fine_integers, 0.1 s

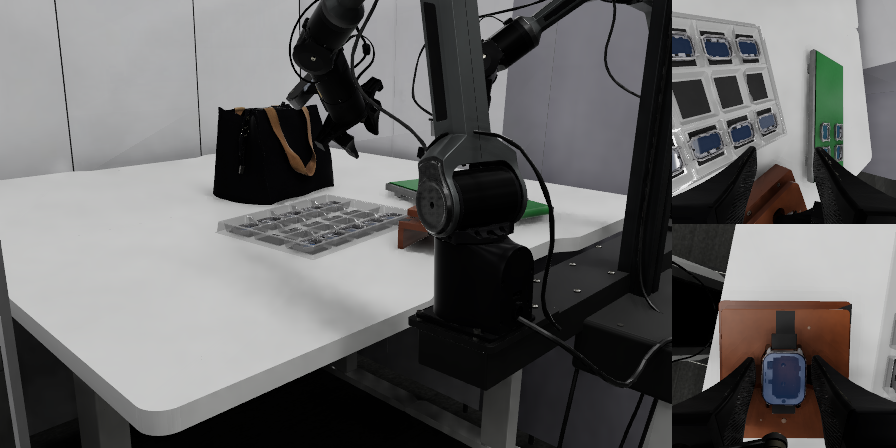R 232 15 76, -8 33 -94, 97 25 1, 46. L 389 66 162, 26 -67 -69, -16 -74 66, 46. Camera -343 810 302, 70 -66 -27, -68 -73 0
23150,1491,7638,-17541,-22595,-3121,4626,38879,6574,16212,23694,-689,3892,4614

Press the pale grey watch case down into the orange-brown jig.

23299,1369,9434,-17568,-22487,-3204,5118,38909,6600,16196,23705,-666,3872,4628
